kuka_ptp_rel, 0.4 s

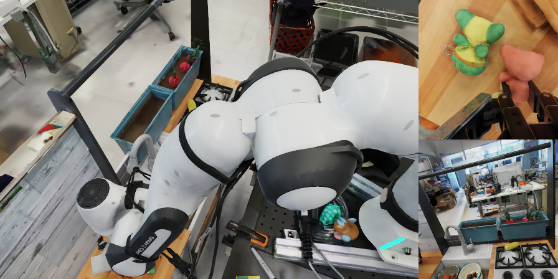R joints 28 67 -4 -84 8 151 70, 607 277 142, -1 1 -100, 77 64 0, 24. Camera 286 422 1017, 25 -55 -80, -91 -41 0

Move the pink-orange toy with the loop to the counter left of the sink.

PTP_REL {A1 0.35, A2 -0.05, A3 -0.33, A4 -0.16, A5 0.59, A6 0.06, A7 -0.32}
GRIP(0.4)
